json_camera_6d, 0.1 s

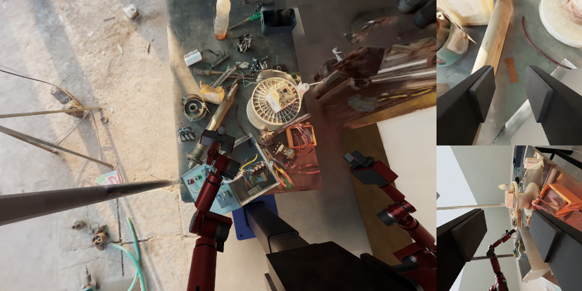R 588 44 791, -64 -73 24, 9 23 97, 51. L 14 -64 915, 15 -41 90, 96 28 -3, 33. Camera 1009, 0 -13 -99
{"right": {"position": [0.588, 0.044, 0.791], "rotation": [0.761, -0.644, 0.083, 0.091, 0.233, 0.968], "gripper": 0.051}, "left": {"position": [0.014, -0.064, 0.915], "rotation": [0.238, -0.870, -0.431, 0.960, 0.279, -0.034], "gripper": 0.033}}

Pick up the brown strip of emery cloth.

{"right": {"position": [0.588, 0.044, 0.791], "rotation": [0.761, -0.644, 0.082, 0.092, 0.233, 0.968], "gripper": 0.050}, "left": {"position": [0.021, -0.067, 0.950], "rotation": [0.157, -0.898, -0.411, 0.984, 0.179, -0.016], "gripper": 0.033}}
